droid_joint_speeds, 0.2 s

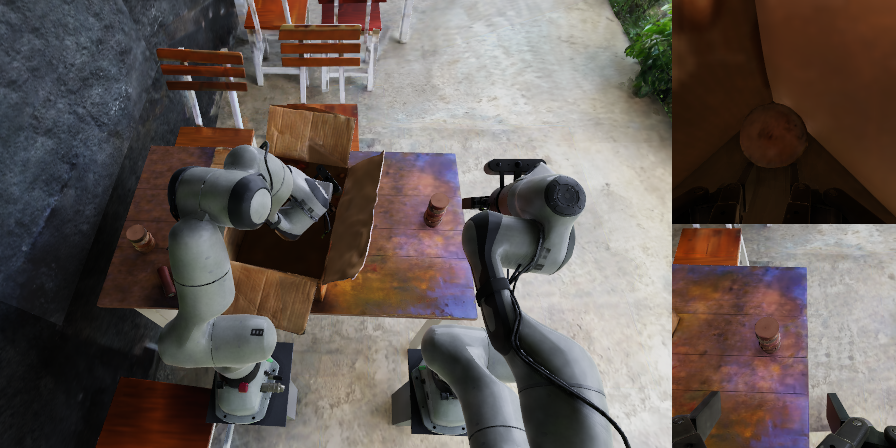R joints -5 -64 -5 -161 -1 126 -10, 356 -338 399, 50 -1 -87, 3 -100 3, 87. L joints 5 32 -28 -128 -54 178 91, 568 77 23, 28 -37 -89, -81 -59 -1, 32. Camera -188 20 1242, 49 2 -87, 5 -100 0

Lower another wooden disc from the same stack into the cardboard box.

[0.00, 0.00, 0.00, 0.00, 0.00, 0.00, 0.00, 0.01, -0.37, -0.56, 0.52, -0.28, 0.30, -0.41, -0.44, 0.22]
